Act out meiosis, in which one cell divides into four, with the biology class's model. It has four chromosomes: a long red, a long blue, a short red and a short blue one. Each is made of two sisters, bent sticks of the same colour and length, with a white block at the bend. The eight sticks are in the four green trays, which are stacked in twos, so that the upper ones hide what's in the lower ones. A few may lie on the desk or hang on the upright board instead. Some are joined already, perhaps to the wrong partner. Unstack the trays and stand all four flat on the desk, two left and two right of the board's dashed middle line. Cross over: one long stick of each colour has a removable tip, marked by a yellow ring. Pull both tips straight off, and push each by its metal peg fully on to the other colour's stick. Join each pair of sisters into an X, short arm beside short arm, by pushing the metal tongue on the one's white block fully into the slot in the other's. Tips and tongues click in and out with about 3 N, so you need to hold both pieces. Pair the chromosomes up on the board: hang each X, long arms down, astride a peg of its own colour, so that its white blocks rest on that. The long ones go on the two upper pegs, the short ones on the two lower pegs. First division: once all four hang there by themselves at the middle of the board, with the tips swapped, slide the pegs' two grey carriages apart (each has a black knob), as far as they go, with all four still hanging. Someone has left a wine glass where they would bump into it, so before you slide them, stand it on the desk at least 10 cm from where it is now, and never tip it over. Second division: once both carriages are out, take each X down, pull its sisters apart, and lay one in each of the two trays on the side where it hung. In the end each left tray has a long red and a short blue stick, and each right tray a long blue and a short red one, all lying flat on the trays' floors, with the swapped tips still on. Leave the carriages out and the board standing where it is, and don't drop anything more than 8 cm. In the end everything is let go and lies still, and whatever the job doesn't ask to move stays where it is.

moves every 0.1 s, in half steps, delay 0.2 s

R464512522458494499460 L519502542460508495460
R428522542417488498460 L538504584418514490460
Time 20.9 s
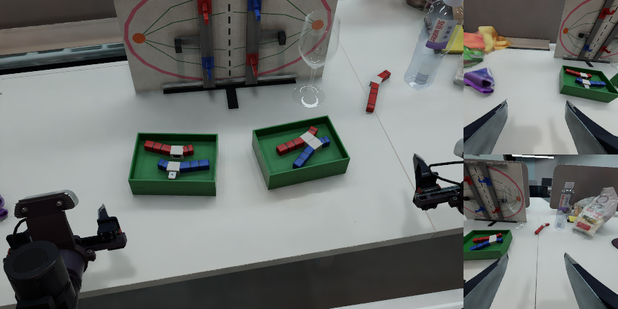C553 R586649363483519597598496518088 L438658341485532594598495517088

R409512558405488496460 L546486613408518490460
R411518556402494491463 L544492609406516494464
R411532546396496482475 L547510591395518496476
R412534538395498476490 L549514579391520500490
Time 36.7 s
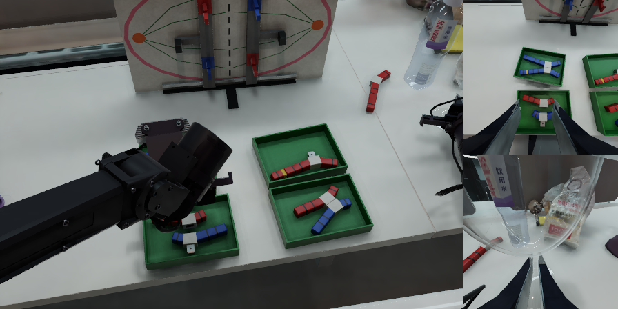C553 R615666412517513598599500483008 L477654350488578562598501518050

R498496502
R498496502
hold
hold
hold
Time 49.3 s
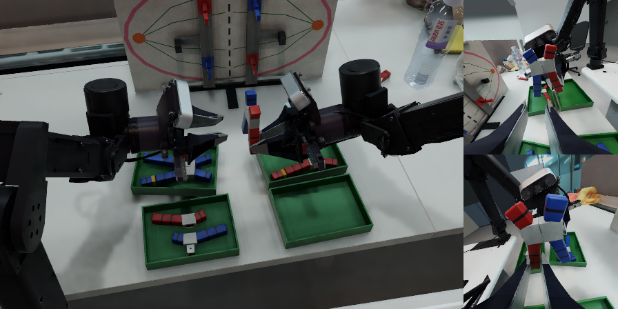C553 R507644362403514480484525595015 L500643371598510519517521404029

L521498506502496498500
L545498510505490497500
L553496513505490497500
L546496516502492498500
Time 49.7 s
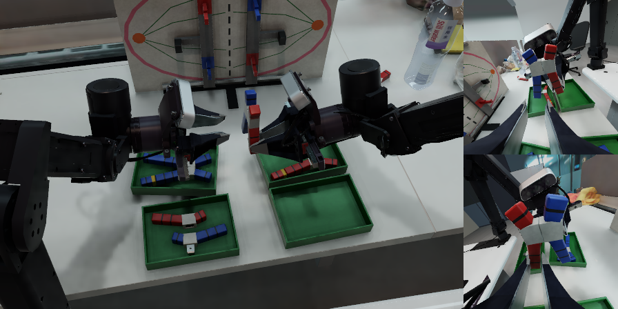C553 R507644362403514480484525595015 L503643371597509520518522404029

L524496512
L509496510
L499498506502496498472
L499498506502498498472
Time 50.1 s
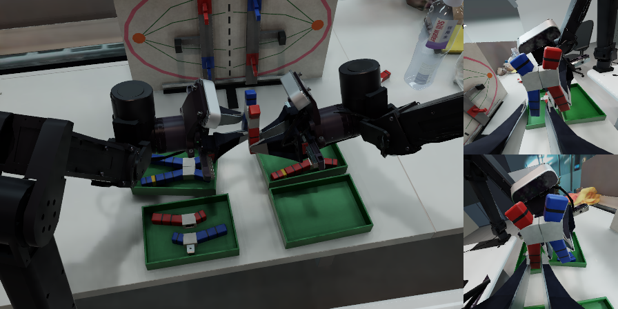C553 R507644362403514480484525595015 L509643372597509522520523405029

L499498504500498500485
L500500502500498500486
L500500502500498500486
hold
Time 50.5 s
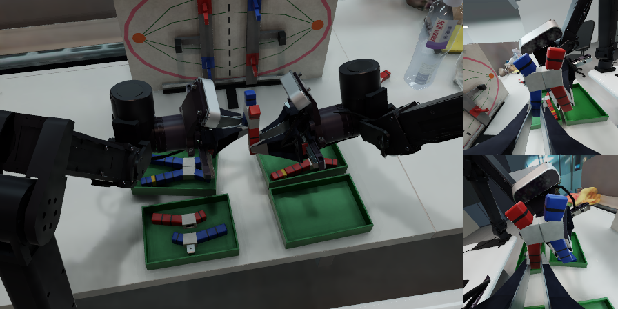C553 R507644362403514479483525595015 L509642373597508523520523405016

hold
L498500512
L494498521
L493498529
R501500494 L490500533
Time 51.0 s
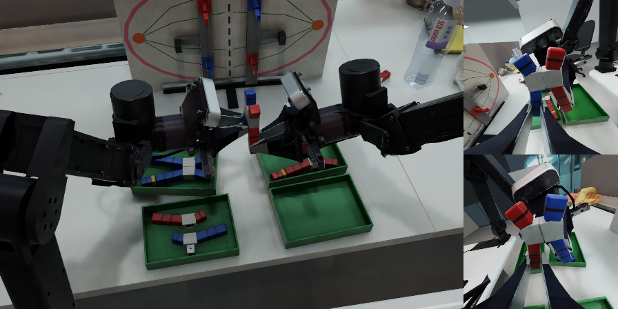C553 R507644363403514481485524596015 L509642375597508522520523405016

R501500492 L487500540
R501500494 L490500537
L496500524
L498502512
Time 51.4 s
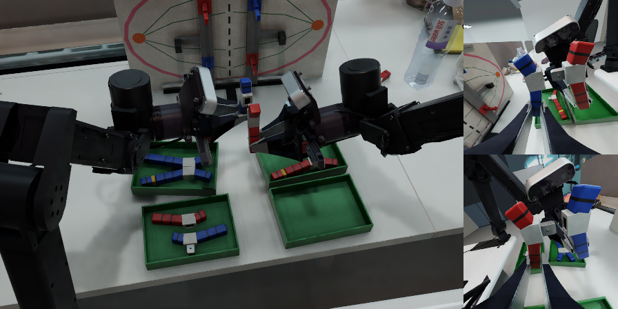C553 R507644363403514480484525595016 L507642382596508525523523405016

hold
hold
hold
hold
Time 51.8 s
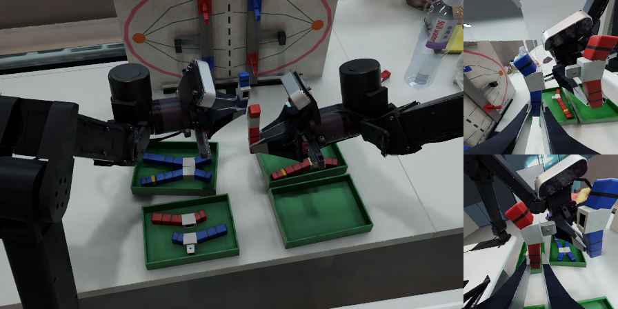C553 R507644362403514480484525595016 L507642384596508525523523405016

hold
hold
hold
hold
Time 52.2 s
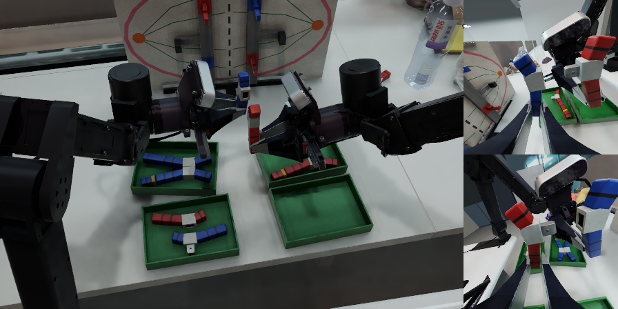C553 R507644362403514480484525595016 L507642383597508524522523405016

R534506504499504494490
R568510506500508488490
R586530494502518462490
R583550476504524440490
R583568465510520417490
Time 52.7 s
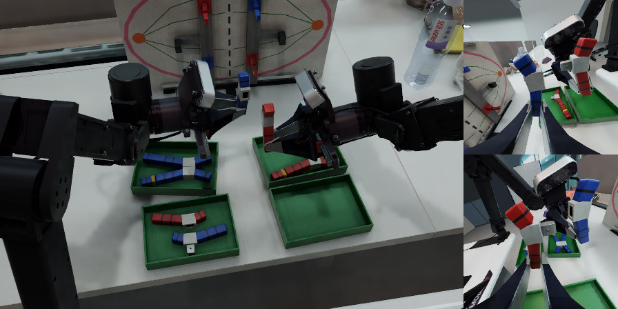C553 R517645363404524486492525597015 L507642383597508524521523405016

R589574468515514403490
R591572465518498394490
R595570464519486388490
R599566464520468384490
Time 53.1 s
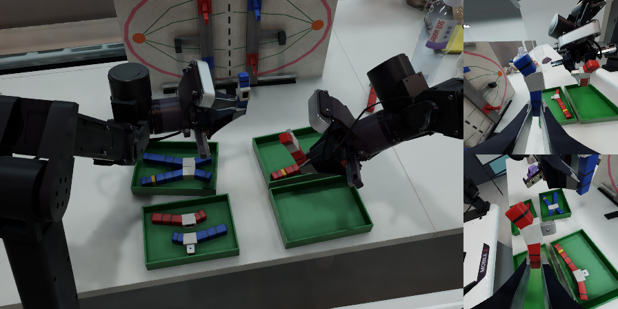C553 R532656357431573499512513598016 L507642383597508524521523405016

R601564465520458384490
R588550472515458403490
R570534480511464423490
R542516493505480456490
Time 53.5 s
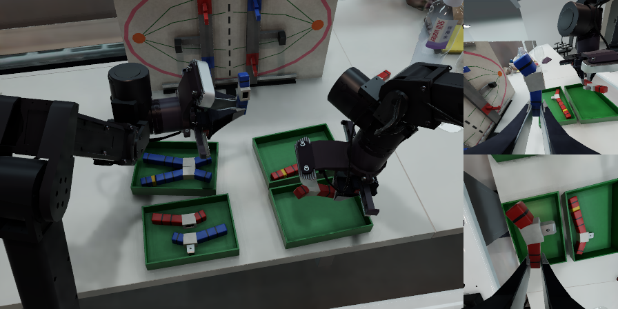C553 R548667350493600502490498599016 L507642383597508524521523405016

R523506498501492480490
R512502502501498492490
R508502501
R508502501
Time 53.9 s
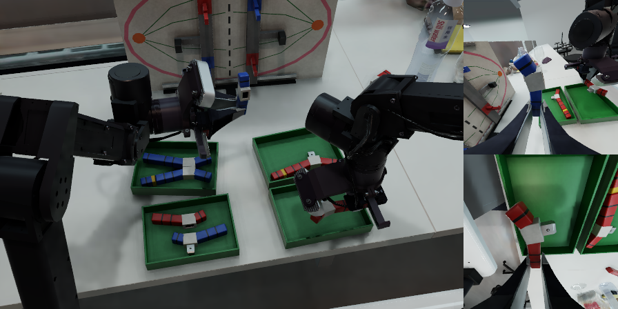C553 R552669349510599505480497598016 L507642383597508524521523405016

R506502499
R506502499
R506502499
hold
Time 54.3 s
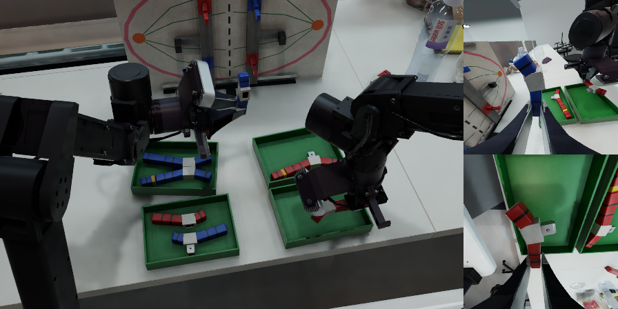C553 R553669349511599506480497598016 L507642383597508524521523405016

hold
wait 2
R502522500 L482500489
R504546501500500498490 L461500477498502500490
R502554500 L498500455496506499490
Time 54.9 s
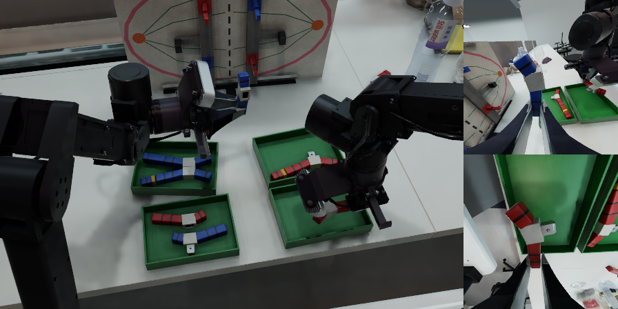C553 R553671349513599505480498598016 L505643382597508523521522405016

R497548504 L547500439494508499490
R495528505 L551498452496508499490
R495510503 L521494481
R497502504500500502514 L500496502
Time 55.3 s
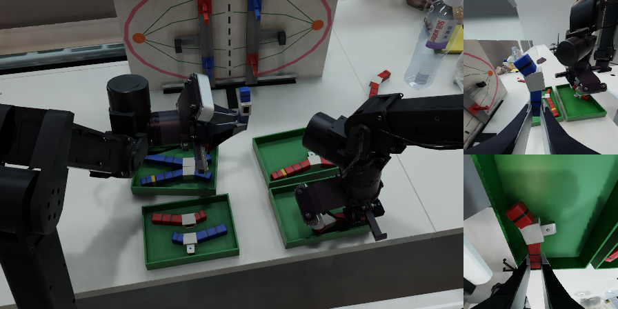C553 R554679349514599505480498598016 L510643373598508517515519403016

R500502502500500500508
R498500502500498500505 L500496502
hold
hold
